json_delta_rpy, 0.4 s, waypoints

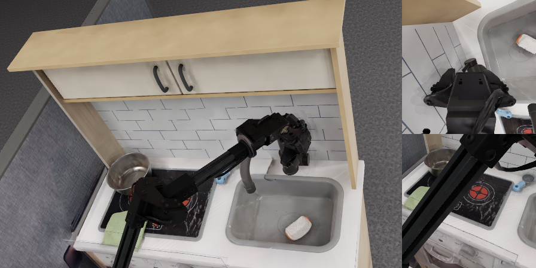R 422 -281 166, 36 -1 -93, -88 32 -34, 48. Camera -188 -513 957, 57 42 -70, 28 -91 -31

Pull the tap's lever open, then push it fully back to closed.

{"arm": {"position": {"x": 3.6, "y": 2.9, "z": -4.2}, "rotation": {"roll": 0.2, "pitch": 1.5, "yaw": 0.6}, "grip": 0.95}}
